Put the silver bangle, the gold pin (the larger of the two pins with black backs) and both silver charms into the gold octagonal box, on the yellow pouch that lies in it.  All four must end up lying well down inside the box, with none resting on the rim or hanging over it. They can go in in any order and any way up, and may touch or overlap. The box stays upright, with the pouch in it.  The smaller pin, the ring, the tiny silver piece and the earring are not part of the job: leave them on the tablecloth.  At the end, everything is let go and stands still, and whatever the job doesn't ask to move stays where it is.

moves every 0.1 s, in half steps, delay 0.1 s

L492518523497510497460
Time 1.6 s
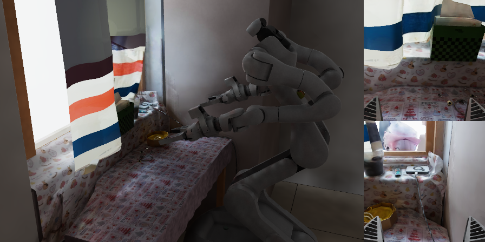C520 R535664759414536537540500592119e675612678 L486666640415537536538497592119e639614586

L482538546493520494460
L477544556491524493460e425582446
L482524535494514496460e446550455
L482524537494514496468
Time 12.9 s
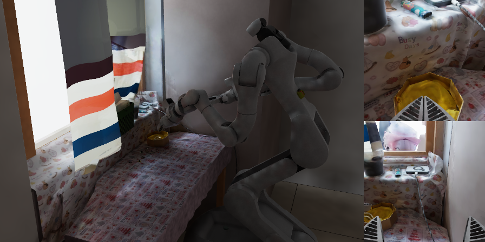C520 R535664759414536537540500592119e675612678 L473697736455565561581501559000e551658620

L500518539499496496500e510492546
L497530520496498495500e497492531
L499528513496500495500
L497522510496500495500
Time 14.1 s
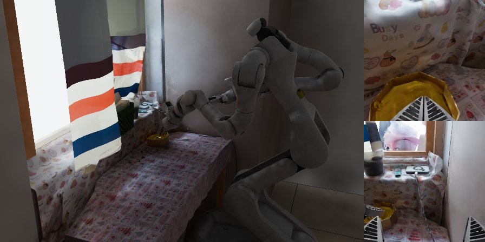C520 R535664759414536537540500592119e675612678 L472707746456570556579501561000e550656632

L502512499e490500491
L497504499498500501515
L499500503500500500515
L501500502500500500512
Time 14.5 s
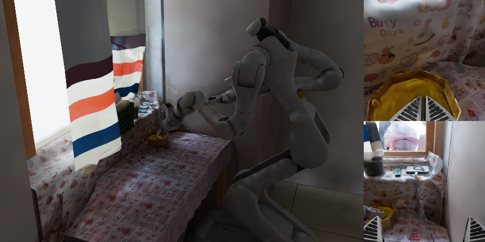C520 R535664759414536537540500592119e675612678 L472708746456571556579500562007e549656631

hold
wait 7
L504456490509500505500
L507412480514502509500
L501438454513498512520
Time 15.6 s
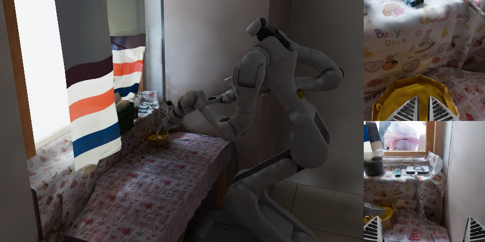C520 R535664759414536537540500592119e675612678 L472702745454567558579500562013e551657628

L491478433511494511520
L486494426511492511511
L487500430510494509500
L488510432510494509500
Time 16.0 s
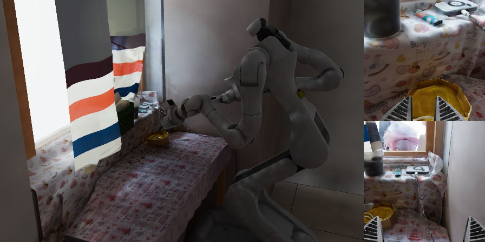C520 R535664759414536537540500592119e675612678 L470695733447558561576501565032e560660616

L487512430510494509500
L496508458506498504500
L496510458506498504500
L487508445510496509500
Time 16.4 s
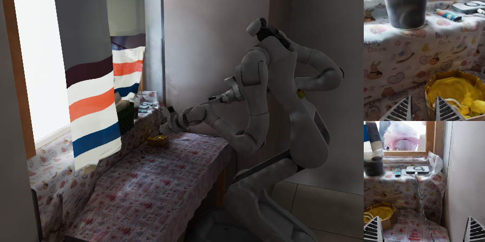C520 R535664759414536537540500592119e675612678 L467697721442552562573501568032e568660604

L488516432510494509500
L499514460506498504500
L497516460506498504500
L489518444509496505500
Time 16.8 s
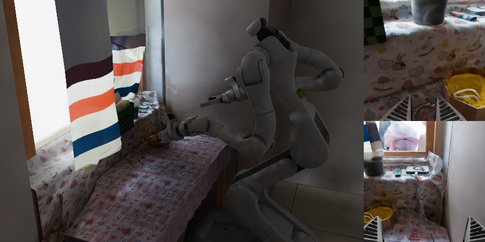C520 R535664759414536537540500592119e675612678 L464699710437545563571501571032e576659596

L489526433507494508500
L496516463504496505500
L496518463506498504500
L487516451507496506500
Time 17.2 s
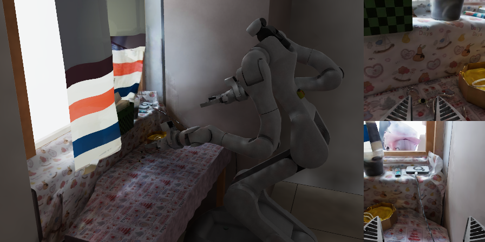C520 R535664759414536537540500592119e675612678 L461703700433540562568501573032e581657590

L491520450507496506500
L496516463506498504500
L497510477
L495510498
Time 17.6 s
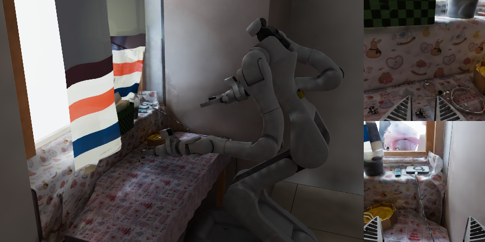C520 R535664759414536537540500592119e675612678 L459706691430535562566500575032e584655586

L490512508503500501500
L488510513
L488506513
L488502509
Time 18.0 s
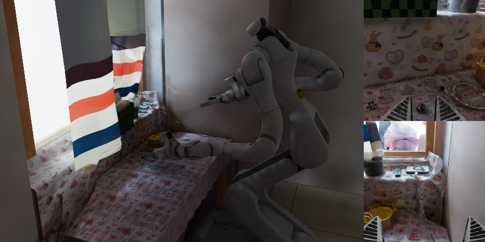C520 R535664759414536537540500592119e675612678 L458710692430535562566499575032e582656587

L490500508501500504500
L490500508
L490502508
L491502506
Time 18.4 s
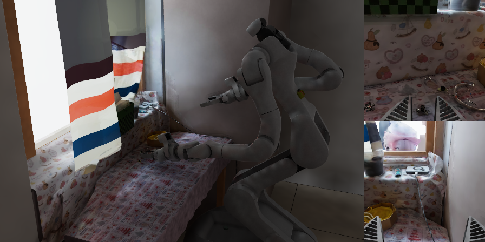C520 R535664759414536537540500592119e675612678 L456711693429534562566499575032e581656588

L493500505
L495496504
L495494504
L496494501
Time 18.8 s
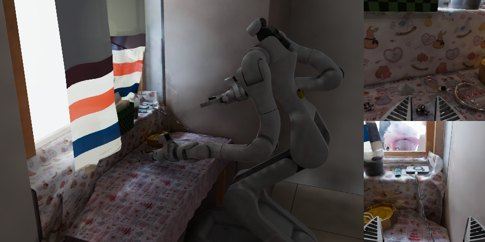C520 R535664759414536537540500592119e675612678 L456712693429533562566499575032e580657589

L496496501
L498496501
L498496501
L498496501
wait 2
L498502501
L496506501
L496510501
L495510504
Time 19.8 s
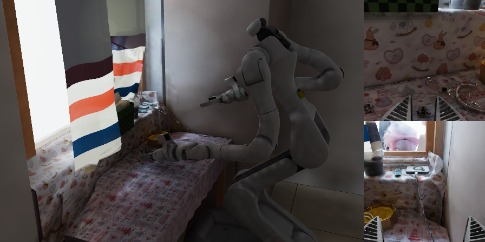C520 R535664759414536537540500592119e675612678 L455712694429533562566500575032e579657589

L497510503
L498508501
L500508500
L500506500
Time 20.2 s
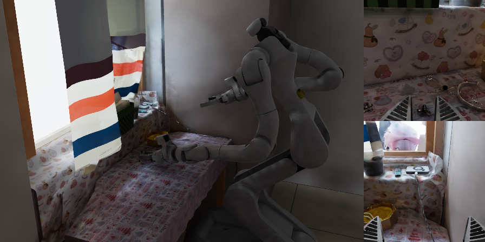C520 R535664759414536537540500592119e675612678 L454714694429533562566500575032e578657590

L500506500
L500504500
L502504499
L503506501
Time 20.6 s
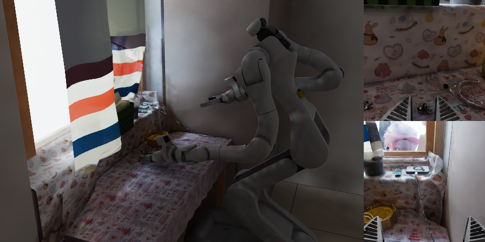C520 R535664759414536537540500592119e675612678 L454714694429533562566500575032e578657590

L502508499
L500508500
L502508499
L500500500
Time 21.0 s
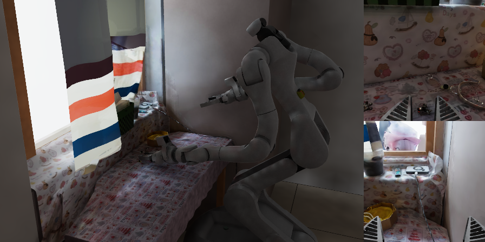C520 R535664759414536537540500592119e675612678 L454715694429532562566500575032e578657590

hold
hold
L502506499
L502506499500500500485
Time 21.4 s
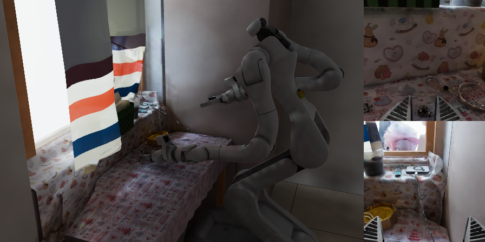C520 R535664759414536537540500592119e675612678 L454714694429532562566500575032e578657590

L502506499500500500485
L500502500500500500483
L500502500500500500489
L500502500500500500491
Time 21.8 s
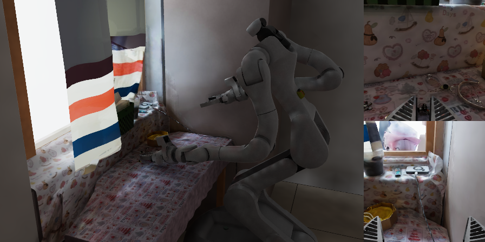C520 R535664759414536537540500592119e675612678 L454715694429532562566500575017e578657590

L500502500500500500491
L500502500500500500491
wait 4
L500484500500500500508
L500466500
L504442505496500495500
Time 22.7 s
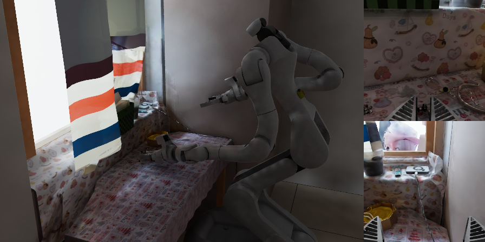C520 R535664759414536537540500592119e675612678 L453713694429532562566500575017e578657590

L509428512492502490500
L515432537492504490500
L520444557492506490500
L508464538495504493500
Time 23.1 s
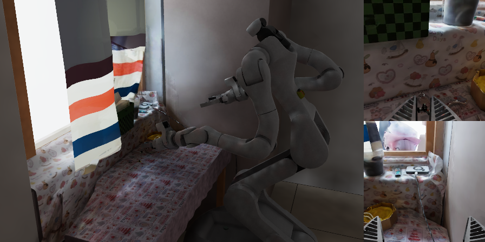C520 R535664759414536537540500592119e675612678 L456700700432540562567500574018e578658591

L497484510
hold
hold
hold
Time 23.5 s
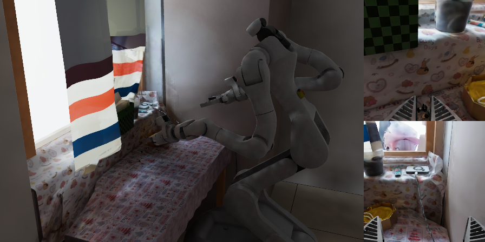C520 R535664759414536537540500592119e675612678 L456697703434542562568500573018e576658593

L509498529497504499500
L518498557497506499500
L518494566497506499500
L518498566497506497500
L516496567497506497500
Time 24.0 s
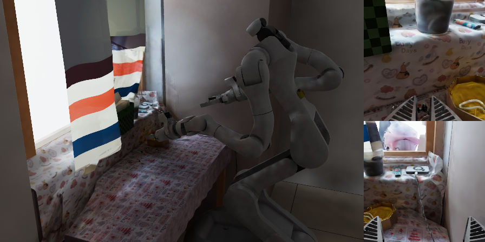C520 R535664759414536537540500592119e675612678 L461696714437544564571500570018e572660598

L516496567497506497500
L516496567497506497500
L516496567497506497500
L516494567497506497500
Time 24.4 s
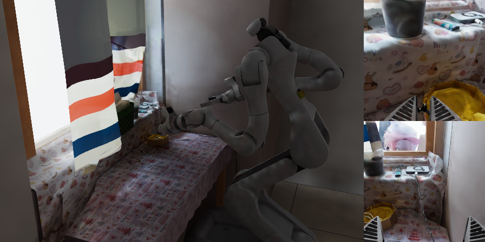C520 R535664759414536537540500592119e675612678 L465696728442547566575500566018e566661606

L516498567497506497500
L516502567497508497500
L514506561497506497500
L505502535
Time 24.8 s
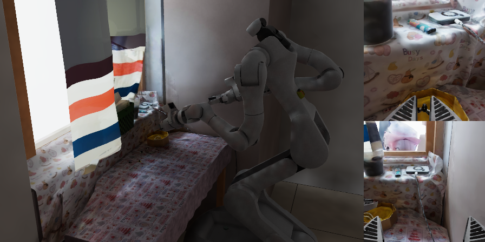C520 R535664759414536537540500592119e675612678 L469696742446550568578500562018e561660615

L498516518
L494532511
L494530513
L494522511
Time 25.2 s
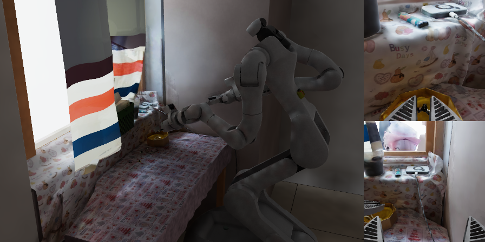C520 R535664759414536537540500592119e675612678 L469701746447551567579500562018e559660618

L495518509
L496508506
L498506505
L497506503
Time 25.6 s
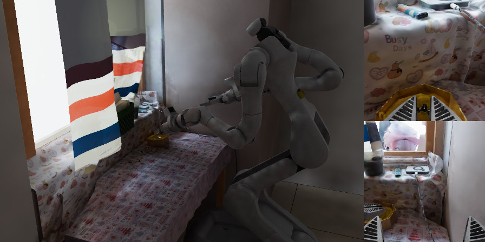C520 R535664759414536537540500592119e675612678 L469704747447551567579500562018e559660619

L499508503
L498508501
L498510501e491500493
L498510501e489500494
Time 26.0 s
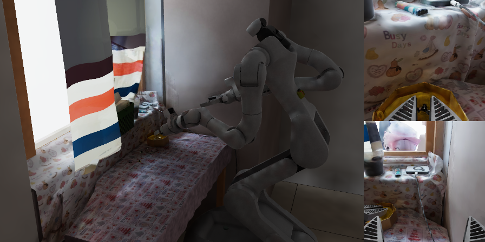C520 R535664759414536537540500592119e675612678 L469706747447551568579500562018e559660618

L499506503
L499502503500502500514
L501498504500502500512
L503500503502500499507
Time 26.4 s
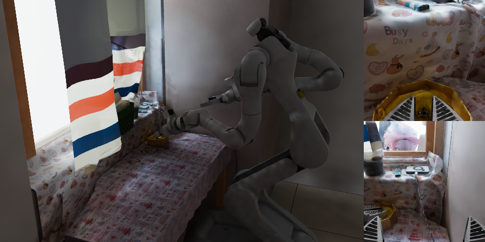C520 R535664759414536537540500592119e675612678 L468707747447551567579501562025e557660618

L503502503
hold
hold
hold
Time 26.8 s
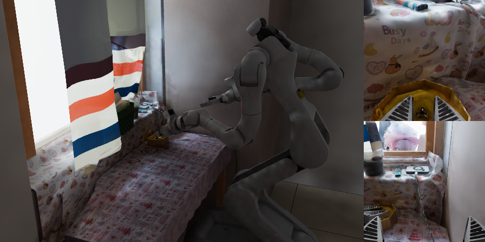C520 R535664759414536537540500592119e675612678 L469707747447551568579500561028e557660618

hold
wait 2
L504458490
L507416480
L506436455494490496500
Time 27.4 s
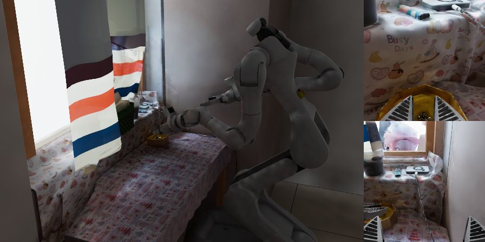C520 R535664759414536537540500592119e675612678 L468704747447551568578500562028e558660617

L502474435490478491500
L505496457494484491500
L501504454495484493500
L495510433493476492500
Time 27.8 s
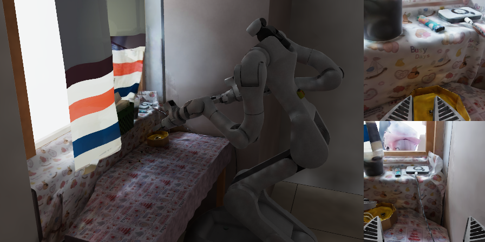C520 R535664759414536537540500592119e675612678 L469695737442555560571499570028e563660619

L498512441493478492500
L501512442492480490500
L498512430492476490500
L498510441494480491500
